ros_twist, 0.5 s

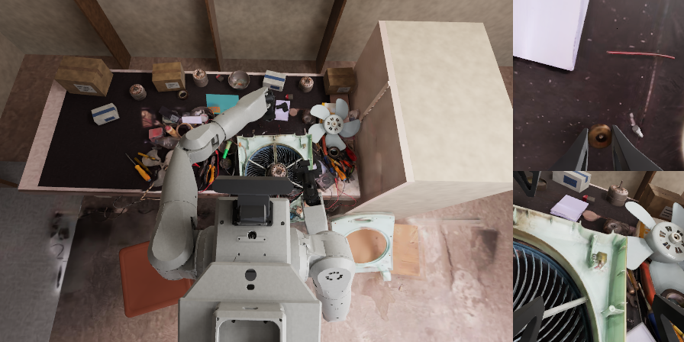R 445 -247 136, 94 2 -35, 12 -95 28, 89. L 714 -70 69, 3 -12 -99, -98 -18 0, 19. Camera -5 -7 1304, 32 0 -95, 2 -100 1

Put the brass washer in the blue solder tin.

right_twist: {linear: {x: 0.000, y: 0.000, z: 0.000}, angular: {x: 0.00, y: 0.00, z: 0.00}}
right_gripper: {position: 0.089}
left_twist: {linear: {x: -0.108, y: 0.086, z: 0.090}, angular: {x: 0.07, y: -0.18, z: -0.19}}
left_gripper: {position: 0.000}
